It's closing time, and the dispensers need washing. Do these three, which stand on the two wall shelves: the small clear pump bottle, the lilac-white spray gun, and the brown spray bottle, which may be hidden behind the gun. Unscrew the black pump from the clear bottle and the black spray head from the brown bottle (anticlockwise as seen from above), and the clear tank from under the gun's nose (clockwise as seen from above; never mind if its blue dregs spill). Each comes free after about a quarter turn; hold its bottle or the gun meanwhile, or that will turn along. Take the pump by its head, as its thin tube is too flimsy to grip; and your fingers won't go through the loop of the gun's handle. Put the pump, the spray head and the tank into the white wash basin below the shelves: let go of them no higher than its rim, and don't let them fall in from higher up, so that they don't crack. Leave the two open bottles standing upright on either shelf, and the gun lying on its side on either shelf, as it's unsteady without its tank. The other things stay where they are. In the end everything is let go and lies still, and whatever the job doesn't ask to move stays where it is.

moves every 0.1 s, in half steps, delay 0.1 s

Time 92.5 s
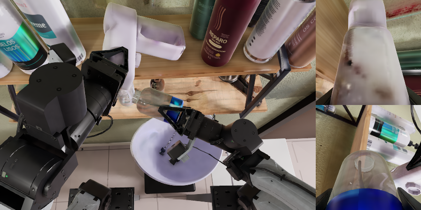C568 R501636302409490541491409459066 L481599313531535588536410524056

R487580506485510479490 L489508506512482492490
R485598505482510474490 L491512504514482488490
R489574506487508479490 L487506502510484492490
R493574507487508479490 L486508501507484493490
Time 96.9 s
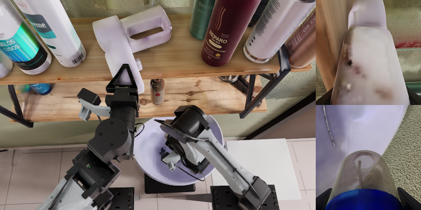C568 R519760312475578557427446542066 L481621320503501600502400501056

R533574500499524494490 L498510502
R540592493496526489490 L498510502
R534570492497522491490 L498510502
R536566492497522491490 L498510502
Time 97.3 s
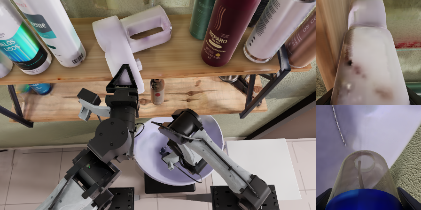C568 R523771313483579559431448550066 L481621320502501600502400501056

R536574490499524492490 L498510502
R546590484498526489490 L498510500
R538568482497520491490 L500508500
R538566482497520493490 L500508500498498502536
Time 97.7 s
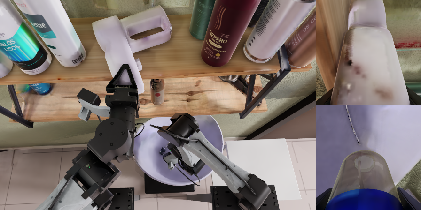C568 R528781313493580560435451558066 L481621320503501600502400501056

R537570486499522494490 L500508502498498502536
R546586480497526491490 L500508500498500502528
R540564479499520494490 L508500501
R542562481499522494490 L509498497
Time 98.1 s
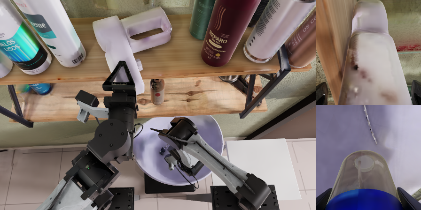C568 R532792312502581559441453566066 L479622319500501600503400501090

R544568483499524494490 L509498496
R552582481499526494490 L507498493
R544560483501520496490 L507496493
R548556480499520494490 L508496489
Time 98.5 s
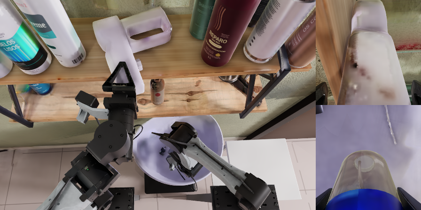C568 R537802310509581559447454572066 L479621319501501600503400501090

R547554486499522494490 L507496483
R547552488499520494490 L505496483
R538536491501516496490 L502494476
R533526488499512496490 L503496472
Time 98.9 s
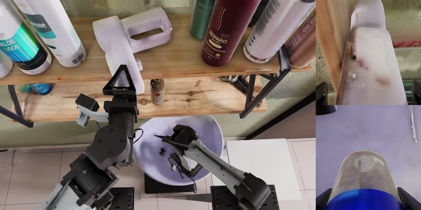C568 R541809309515581557453455576066 L480621316502501600503400501090

R527520487499508496490 L503494472
R524516488499506496532 L500496478
R523514488499504496532 L500496480
R523514488497504495525 L499496482
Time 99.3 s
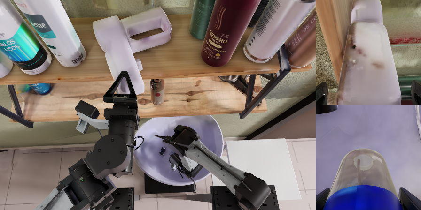C568 R542810309516580557455454577084 L481621312503501600503400501090

R523512488497504495500 L498496487
R523512488497504495500 L498496487
R519510487 L501496484
R512508492 L503496484
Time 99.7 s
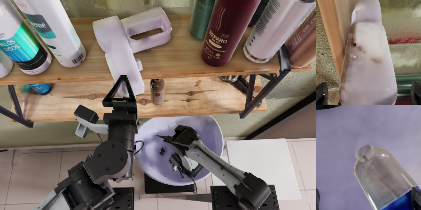C568 R544811308518581556456455578097 L481620309502501600503400501090

R504502499 L500496490
L499496496
hold
L502496498
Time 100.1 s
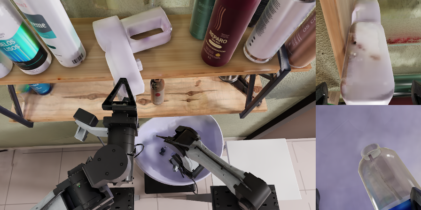C568 R545812308519581556456456578097 L481620308501501600503400501090

L504496499
L504496499
L502496498
L502496498
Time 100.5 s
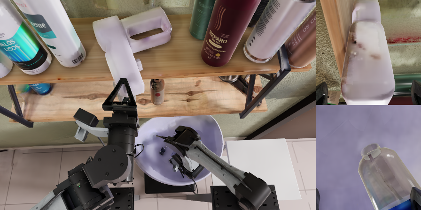C568 R545812308519581556456456578097 L481620308501501600503400501090

L502496500
hold
hold
hold
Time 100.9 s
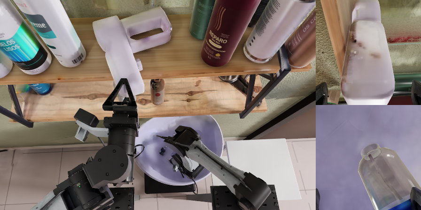C568 R545812308519581556456456578097 L481620308502501600503400501090

hold
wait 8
R496486497 L501498496
R495472493 L501498494
R492444490 L502498488
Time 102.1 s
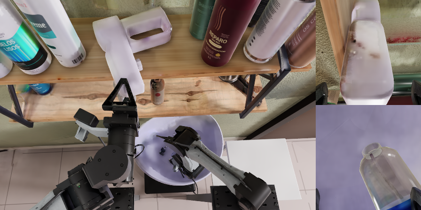C568 R546811307520581555456458579097 L481620307502501600502400501090

R480422500 L501498482
R470424509507498505500 L499498482
R468422510509498506500 L495498481
R475418504505498505500 L494498479
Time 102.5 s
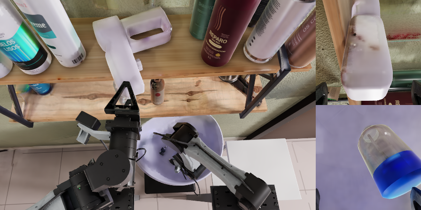C568 R547801305521581554456459580097 L483620305503501600503400501090

R480418498 L493498481
R477426504505500505500 L491498482
R474436508507498505500 L493500484
R479444504505498505500 L492500486
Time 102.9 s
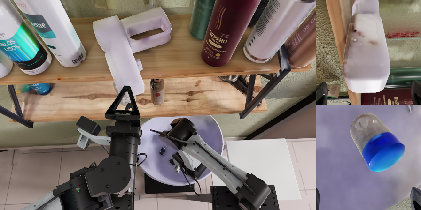C568 R546789304522581554456459580097 L483620303503501600503400501090

R483452503505498505500 L492500488
R483460503503498505500 L492500488
R481470505503498505500 L494500491
R479472504503498505500 L493500493
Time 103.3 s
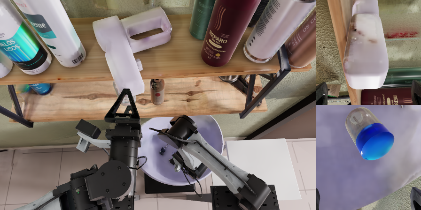C568 R546782304522581554456458580097 L483620301503501600503400501090

R481474503503498505500 L495500493
R484474501 L495500493
R484474501 L495500493
R484476501 L495500493
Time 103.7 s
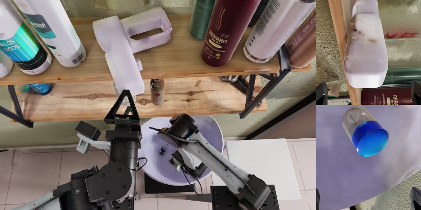C568 R545779304521581555457458580097 L483620301502501600502400501090

R483482503 L495500493
R486488501 L495500495
R486490500 L497500495
R486490500 L496500497
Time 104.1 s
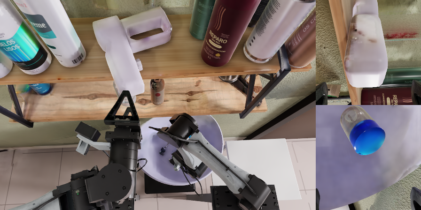C568 R545778305521581555457457580097 L483620300502501600502400501090

R486490501 L496500497
R486490501
R489494502
R494496499
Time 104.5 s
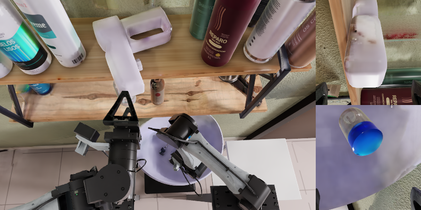C568 R544777305520581556457456579097 L482620300502501600502400501090

hold
hold
hold
hold
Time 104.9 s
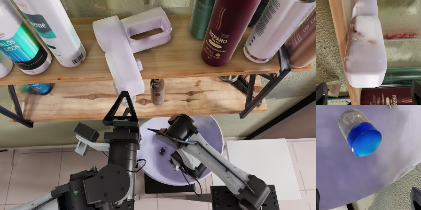C568 R543777304520581556457456579097 L482620300502501600502400501090

hold
hold
hold
hold
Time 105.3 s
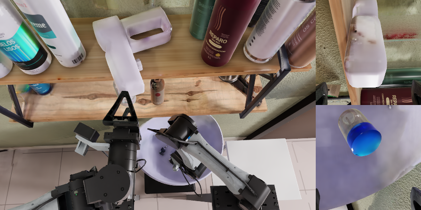C568 R543776305520581556457456579097 L482620300502501600502400501090

hold
hold
hold
hold
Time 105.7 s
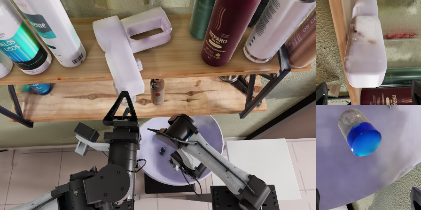C568 R543776305520581556457456579097 L482620300502501600502400501090

hold
hold
hold
hold
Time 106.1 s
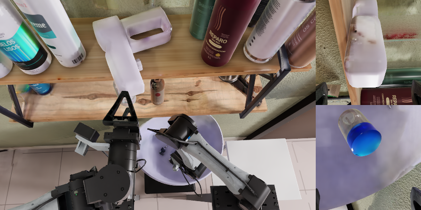C568 R543776305520581556457456579097 L482620300502501600502400501090

done
